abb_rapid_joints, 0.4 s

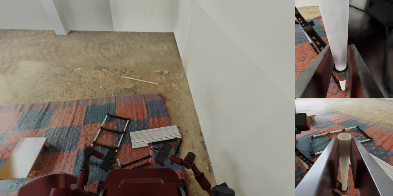R joints 120 -66 -118 -117 53 57 -9, 403 -86 376, 55 77 -33, 81 -58 0, 12. L joints -95 -92 96 -110 -66 113 73, 317 189 239, -30 -82 -48, -94 34 -1, 16. Camera -50 1 1460, 68 -4 -73, -3 -100 3
T_ROB_R: MoveAbsJ [119.8,-65.8,-118.1,-117.1,53.5,57.3,-9.0], vmax, fine, tool0;
T_ROB_R: g_MoveTo 12.0;
T_ROB_L: MoveAbsJ [-94.7,-91.7,96.3,-110.2,-66.3,113.2,73.5], vmax, fine, tool0;
T_ROB_L: g_MoveTo 16.0;

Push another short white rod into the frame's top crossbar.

T_ROB_R: MoveAbsJ [119.6,-65.6,-118.4,-116.8,53.7,56.7,-9.3], vmax, fine, tool0;
T_ROB_R: g_MoveTo 0.0;
T_ROB_L: MoveAbsJ [-94.7,-91.6,96.6,-110.4,-65.7,113.3,73.1], vmax, fine, tool0;
T_ROB_L: g_MoveTo 15.1;
